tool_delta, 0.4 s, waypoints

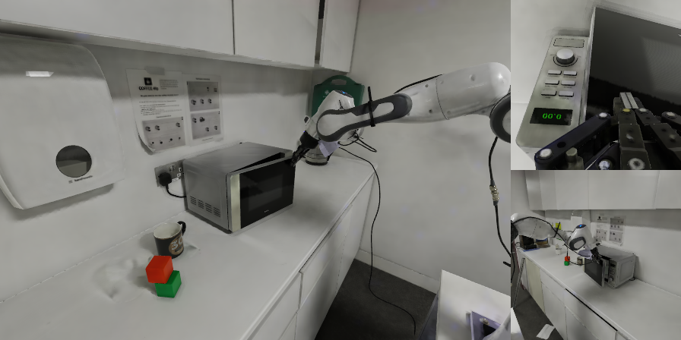R 163 316 902, -41 86 32, -57 3 -82, 0. Camera 549, 0 36 93, 100 0 0

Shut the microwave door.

R475488510501499507500
